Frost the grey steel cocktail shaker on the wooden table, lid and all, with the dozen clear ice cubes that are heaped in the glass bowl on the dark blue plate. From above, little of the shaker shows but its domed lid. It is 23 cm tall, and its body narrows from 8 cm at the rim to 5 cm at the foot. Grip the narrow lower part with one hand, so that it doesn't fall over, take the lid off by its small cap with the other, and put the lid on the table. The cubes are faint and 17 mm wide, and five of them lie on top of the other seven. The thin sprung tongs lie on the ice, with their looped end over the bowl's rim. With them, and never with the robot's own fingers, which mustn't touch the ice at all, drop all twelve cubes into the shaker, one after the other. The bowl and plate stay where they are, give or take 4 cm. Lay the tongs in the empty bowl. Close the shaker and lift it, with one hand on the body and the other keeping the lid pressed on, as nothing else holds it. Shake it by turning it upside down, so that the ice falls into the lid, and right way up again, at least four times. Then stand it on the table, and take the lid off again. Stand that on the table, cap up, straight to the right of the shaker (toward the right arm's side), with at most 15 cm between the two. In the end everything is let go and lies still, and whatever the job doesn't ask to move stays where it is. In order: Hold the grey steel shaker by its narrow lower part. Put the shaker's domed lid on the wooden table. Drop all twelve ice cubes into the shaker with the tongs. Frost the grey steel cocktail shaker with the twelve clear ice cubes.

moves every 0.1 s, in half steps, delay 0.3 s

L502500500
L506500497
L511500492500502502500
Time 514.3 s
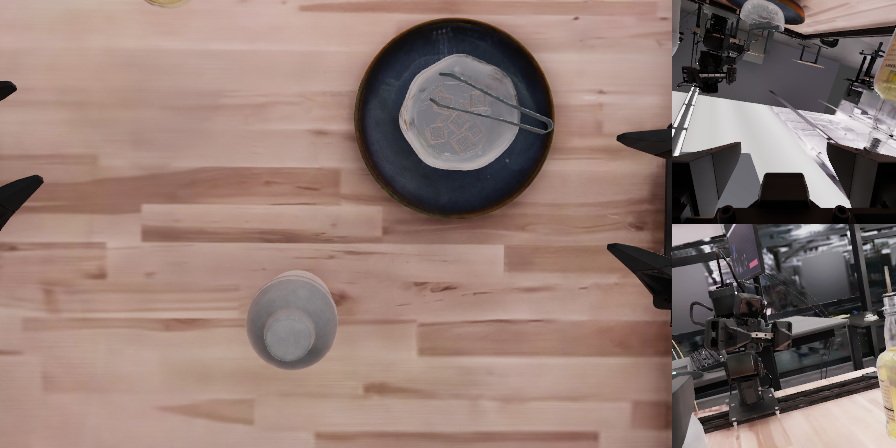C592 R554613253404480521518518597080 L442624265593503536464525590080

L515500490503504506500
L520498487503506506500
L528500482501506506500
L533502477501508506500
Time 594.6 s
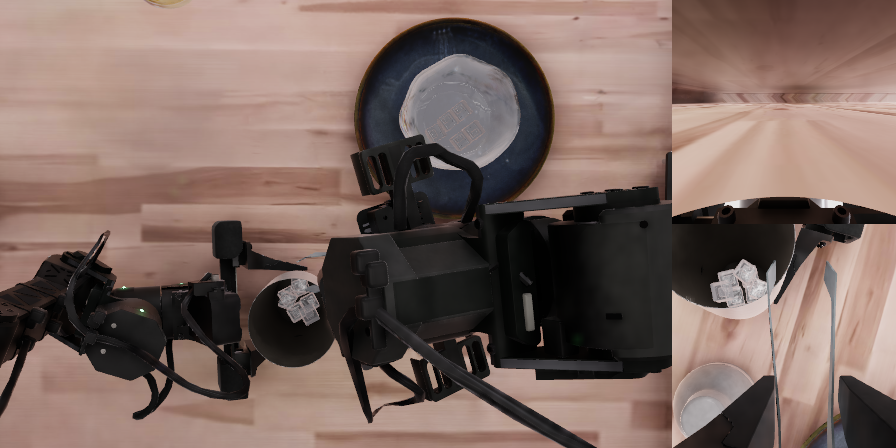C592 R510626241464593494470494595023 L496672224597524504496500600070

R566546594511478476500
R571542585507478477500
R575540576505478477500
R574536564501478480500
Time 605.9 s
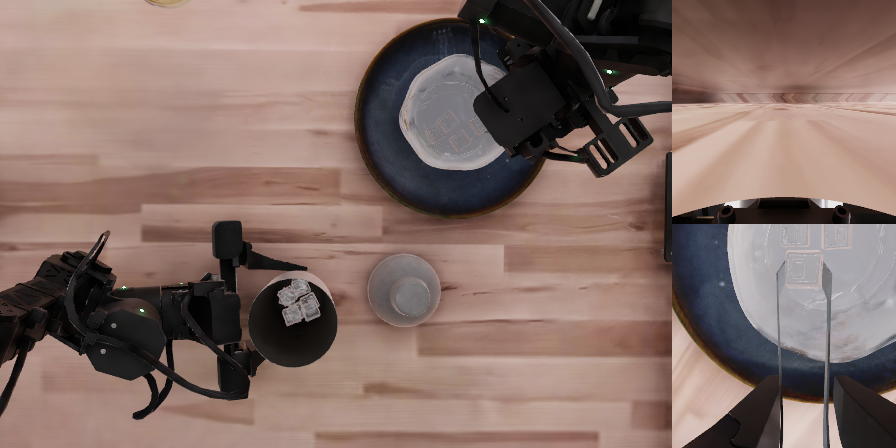C592 R549645277500600497441503581019 L496672224597525504496500600070

R500478498
R500490500
hold
hold
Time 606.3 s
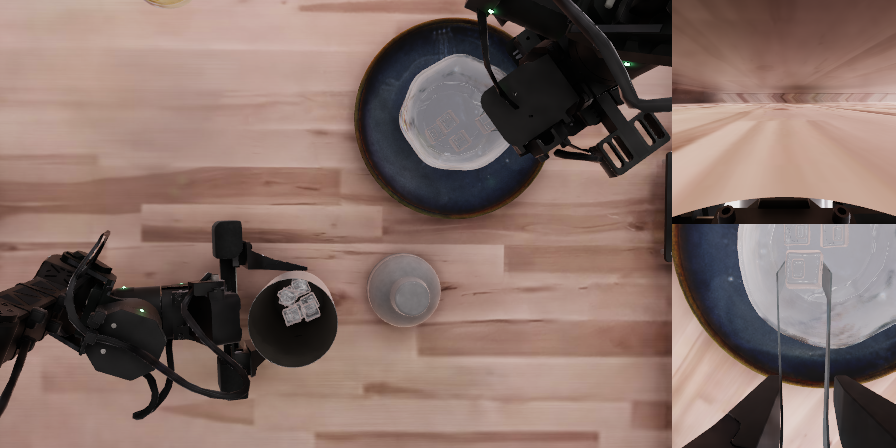C592 R549640277501600496441503581019 L496672224597525504496500600070

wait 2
R487496496500498502500
R453486480497498510500
R411472456493496519500
R377458426486494528500
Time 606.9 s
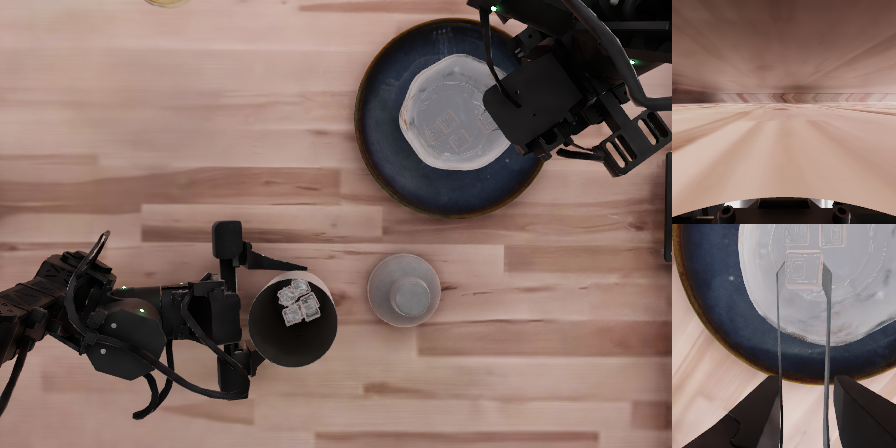C592 R549639277500600497441503581019 L496672224597525504496500600070

R360448398480490533500
R361444376476488532500
R378444364474488528500
R402450364473488522500
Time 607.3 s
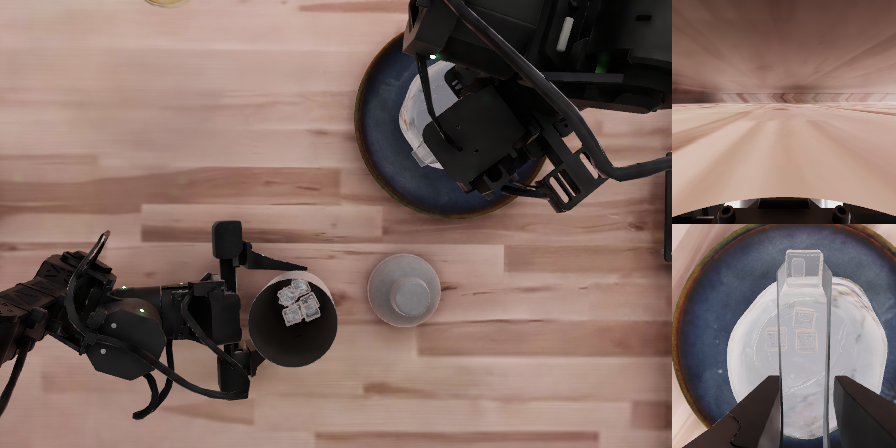C592 R530633266486599490438499579019 L496672224597525504496500600070

R431460384478488517500
R459474427485492510500
R486490470494496503500
R497498494
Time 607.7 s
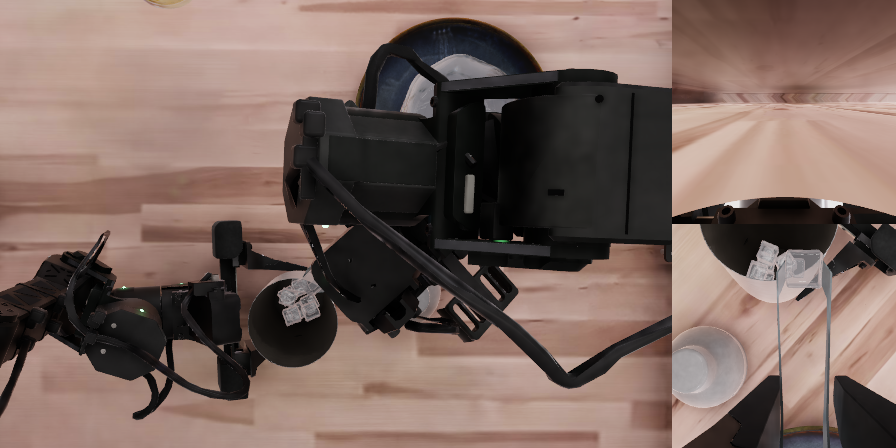C592 R507623240471592472433501574019 L496672224597525504496500600070

hold
hold
hold
hold
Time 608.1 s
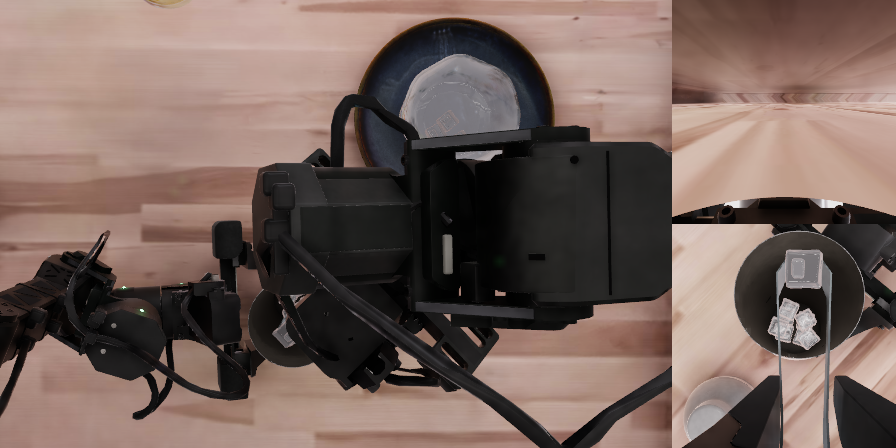C592 R504621233469589468431502572019 L496672224597525504496500600070

R500498500500500500504
hold
hold
hold
hold
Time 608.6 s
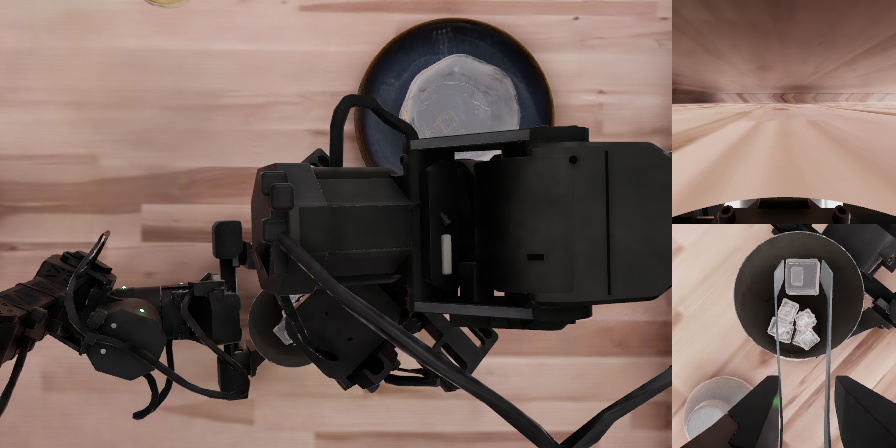C592 R504621233469589468431502572020 L496672224597525504496500600070

hold
hold
hold
R503502504500504500500
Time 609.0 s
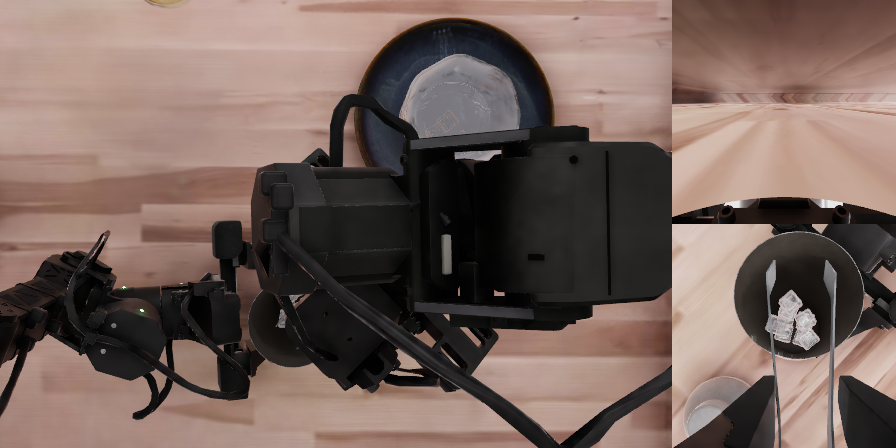C592 R504621233469589468431502572022 L496672224597525504496500600070

R508508513497512494500
R517516524496524486500
R525520535496536482500
R534528544493544477500
R541534551492554473500
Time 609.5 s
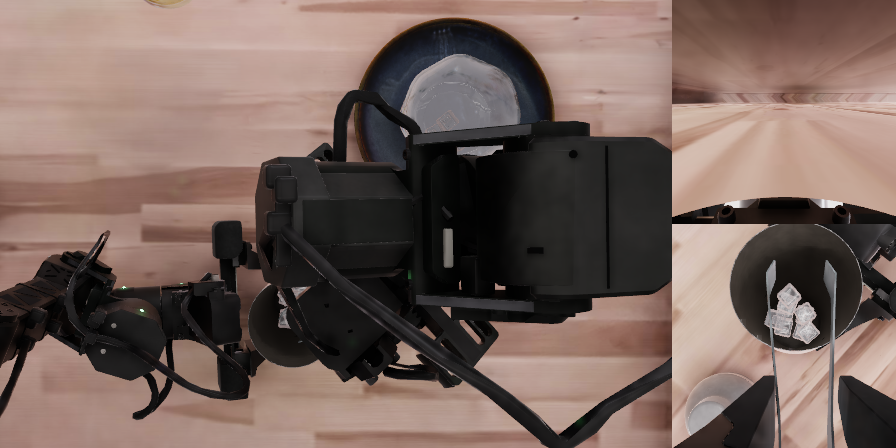C592 R505622235470590469435504576022 L496672224597525504496500600070

R548538556492560471500
R558540554494566469500
R564540556494570469500
R568542553494572469500
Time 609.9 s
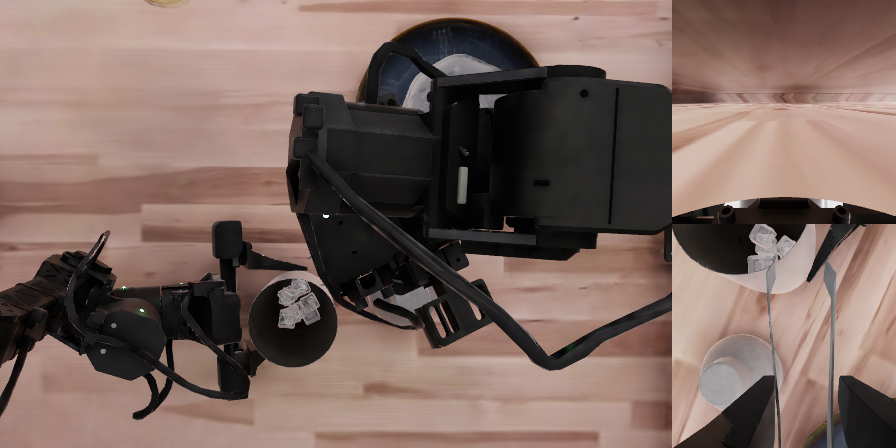C592 R512628244476594474464517592022 L496672224597525504496500600070

R571542549496570468500
R571540543496568470500
R570534537496566474500
R565532531499560476500
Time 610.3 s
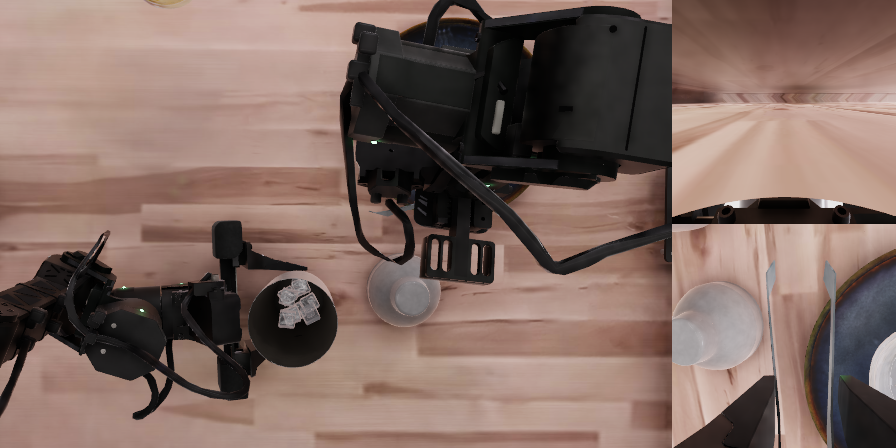C592 R523635254485597480509522597022 L496672224597525504496500600070

R558528524499552478500
R547522518499542482500
R536516513500532488500
R521508507501518494500
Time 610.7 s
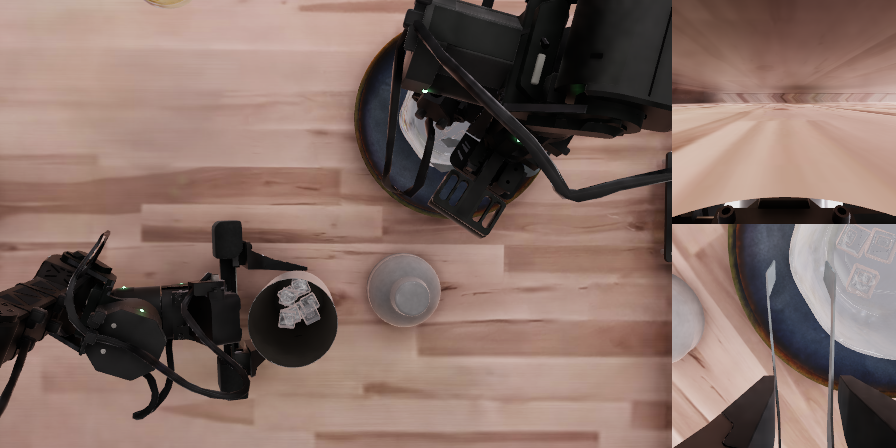C592 R538642262497598483559516580022 L496672224597525504496500600070

R508504503500506498500
hold
hold
hold
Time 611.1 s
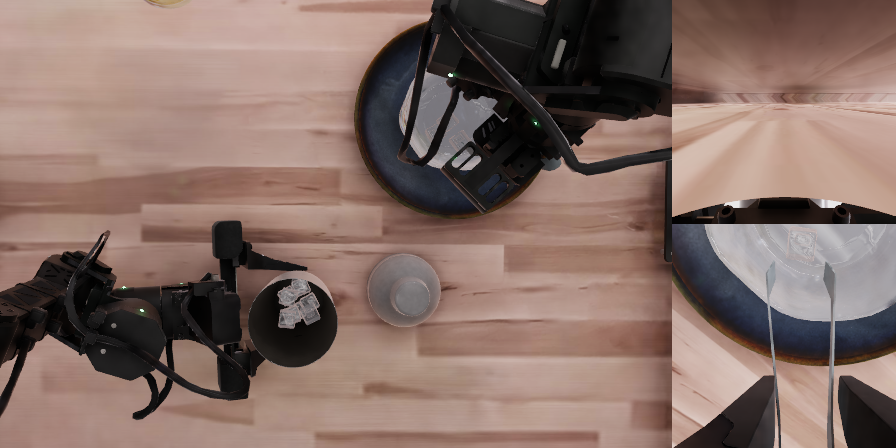C592 R545645264501599484573510567022 L496672224597525504496500600070

hold
R496524501
R492568501
R494580501
R498548500
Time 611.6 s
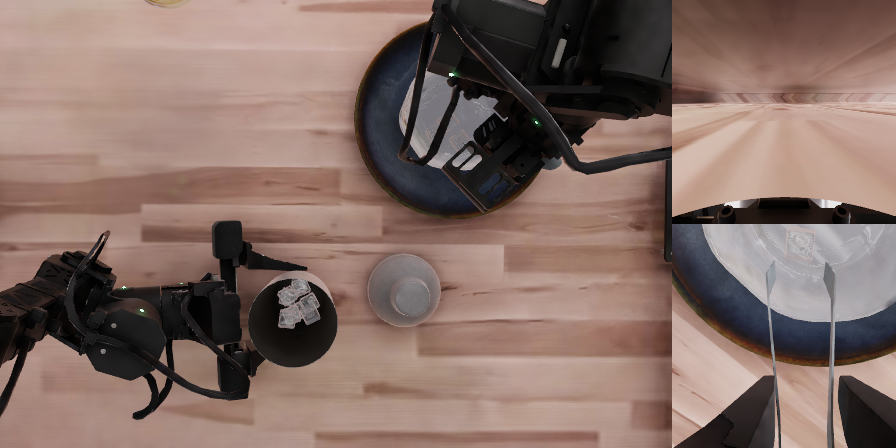C592 R545645264501599484573510567022 L496672224597525504496500600070

R498512500
hold
hold
hold
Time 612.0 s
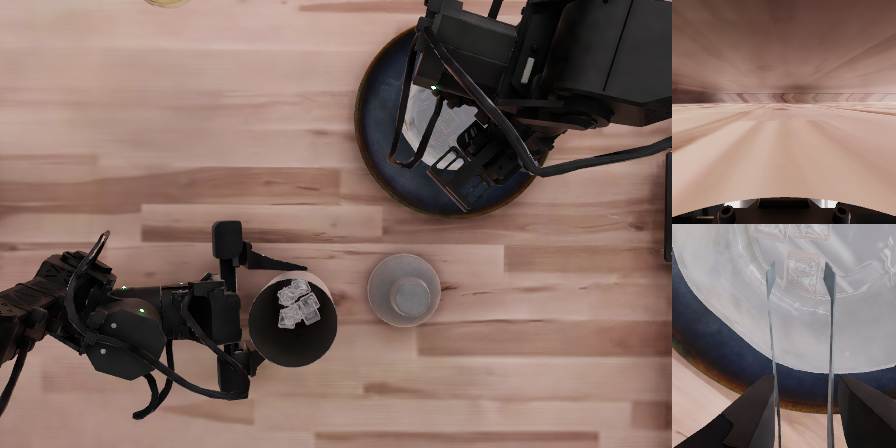C592 R544657264501599484573511567022 L496672224597525504496500600070

hold
R500500500500502500494
R500500500500502500494
hold
hold
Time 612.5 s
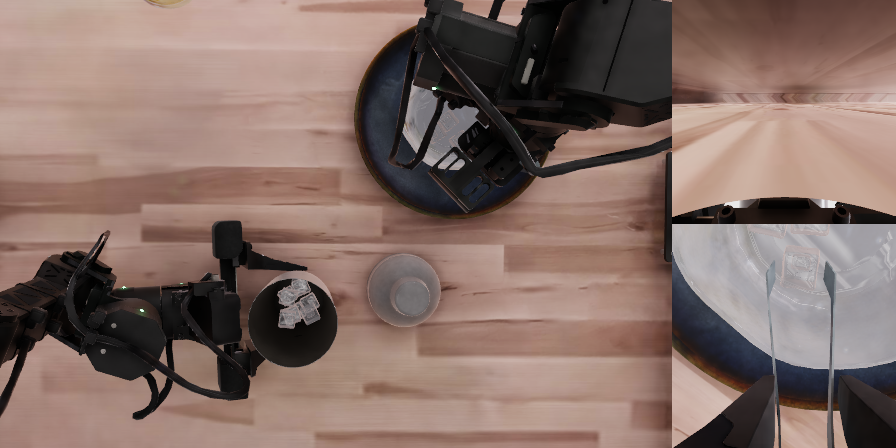C592 R544656264501599484573510567022 L496672224597525504496500600070

hold
hold
R502488500
R502476500502500502500
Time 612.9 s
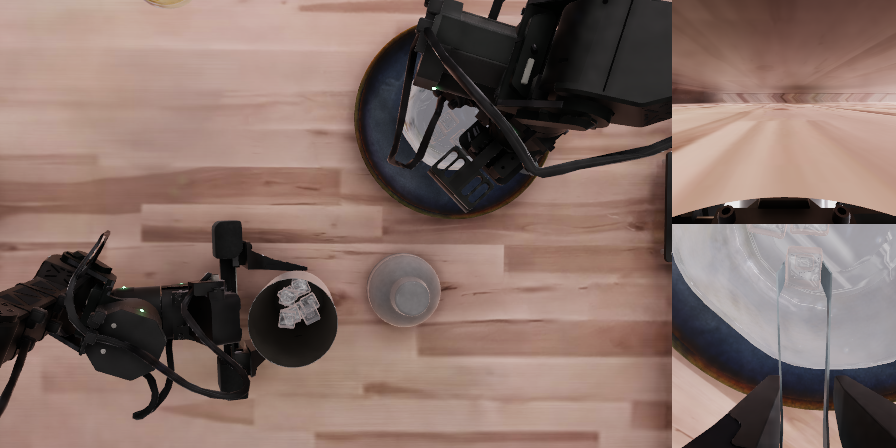C592 R544657264501599484574510567019 L496672224597525504496500600070

R500468500
R502470500505500503500
R502470500
R502470500503500504500
R500480500
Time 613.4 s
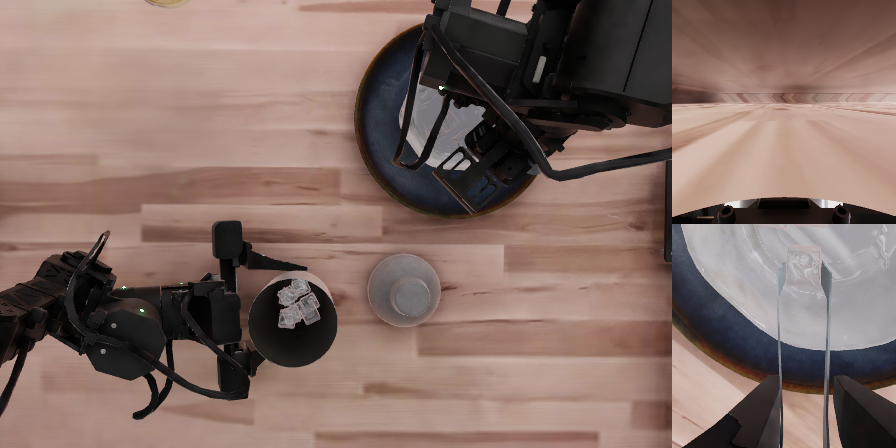C592 R544652264500599484573511567019 L496672224597525504496500600070

R502480500503500504500
R504476499505500505500
R504470499507500507500
R504470499507500507500
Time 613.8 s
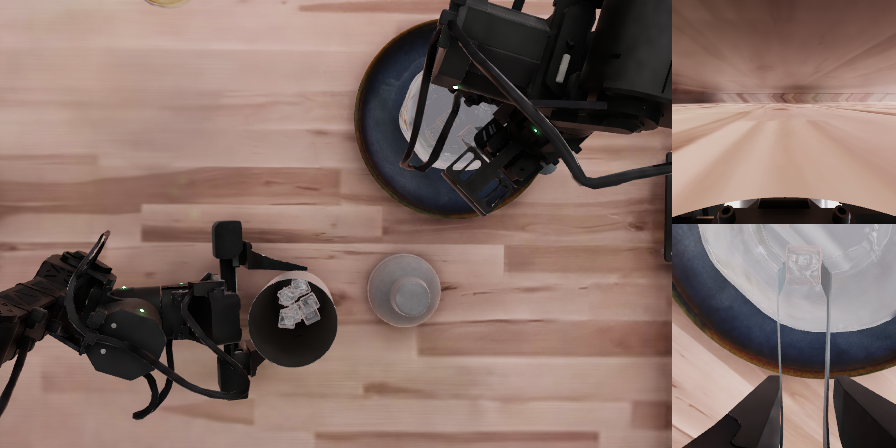C592 R545647264498599486573511567019 L496672224597525504496500600070

R504470497507500509500
R504470499505500509500
R504482499
R500494500
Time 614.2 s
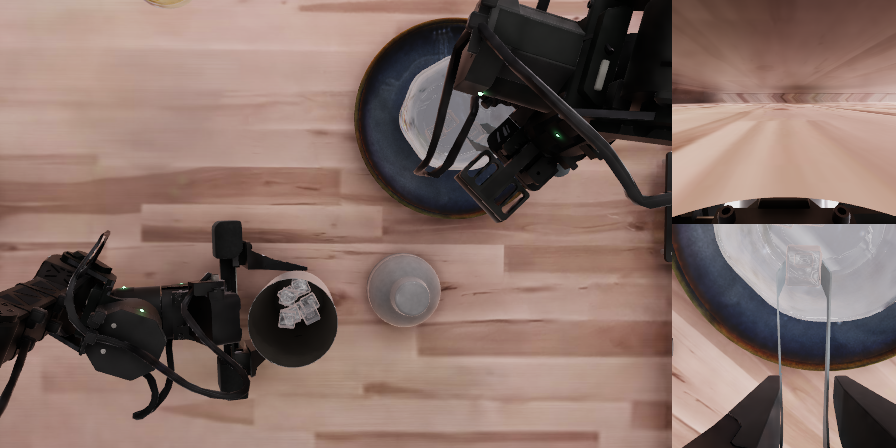C592 R545642263494599490573512568019 L496672224597525504496500600070

R500500500
hold
hold
hold
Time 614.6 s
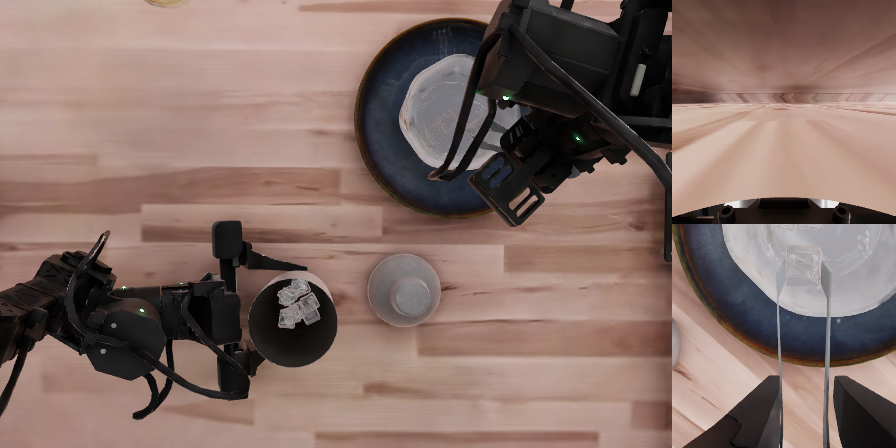C592 R546639263491599492572513568019 L496672224597525504496500600070

R487494496502492502500
R453482480508470511500
R411464456516444524500
R381450428521422533500
R367440400523410537500
R374438378524408539500
R395440371521416537500
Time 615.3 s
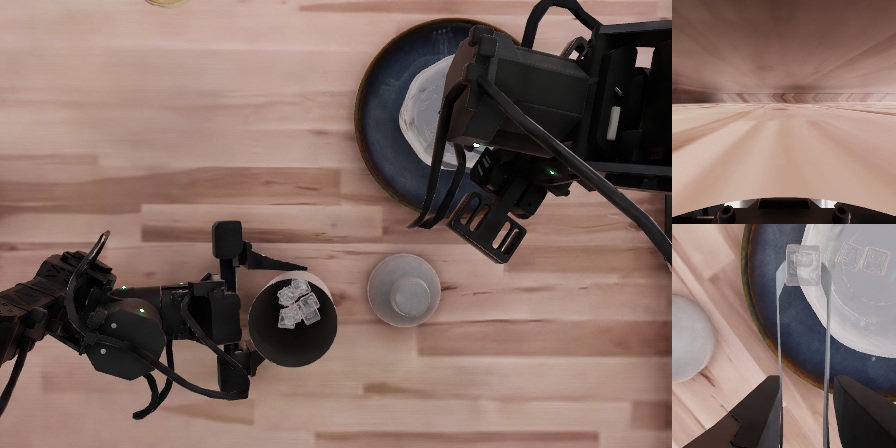C592 R534634257482598494550514585019 L496672224597525504496500600070

R423450386519434532500
R455468426513460520500
R481486468505484509500
R495498495
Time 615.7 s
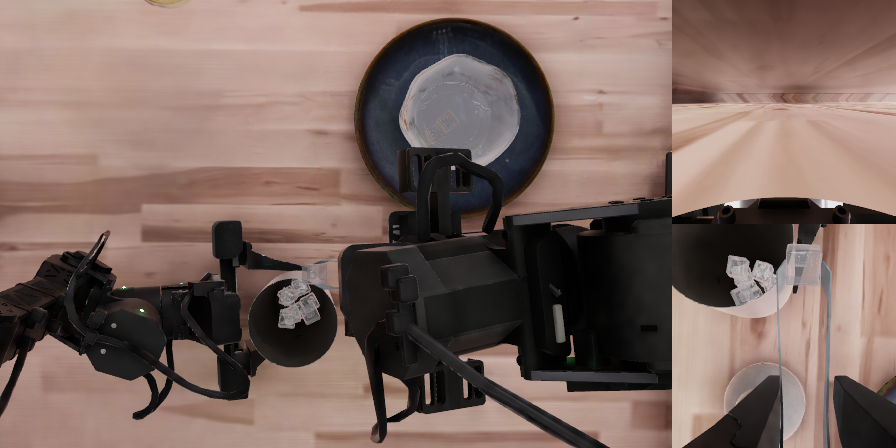C592 R511623234461592490489506599019 L496672224597525504496500600070

hold
hold
hold
hold
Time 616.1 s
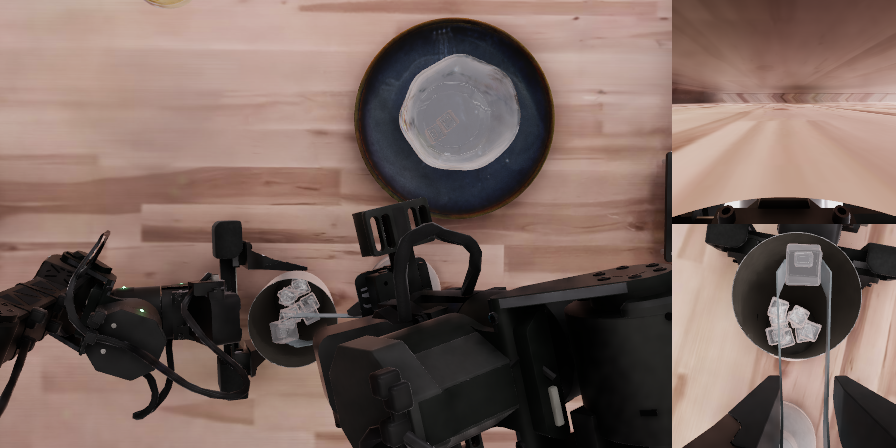C592 R507621227456589489477501597019 L496672224597525504496500600070

R500500500500500500504
hold
hold
hold
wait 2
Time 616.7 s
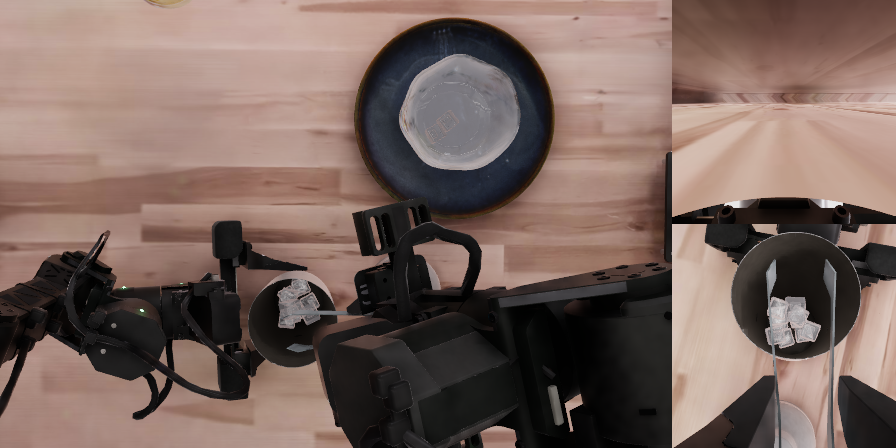C592 R507621227456589489477501597022 L496672224597525504496500600070

hold
hold
R501502506502498498500
R505510523505496495500
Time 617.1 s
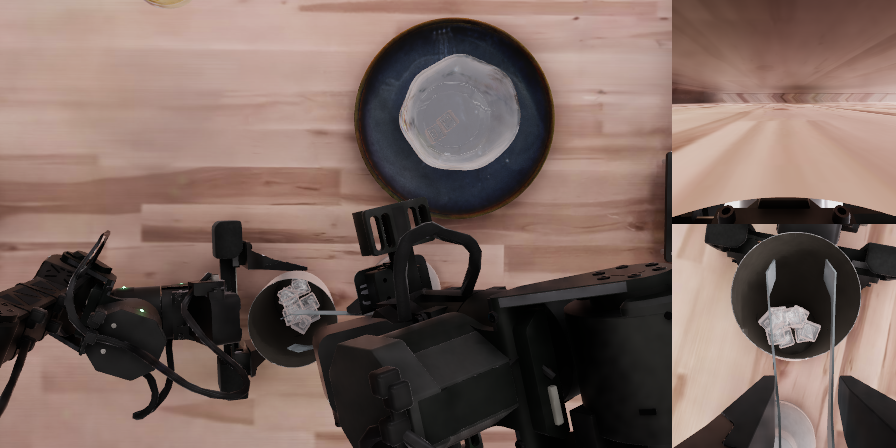C592 R507621227456589489477501597022 L496672224597525504496500600070

R511520547511494492500
R520532570516490488500
R528538585518486483500
R540542597518482481500
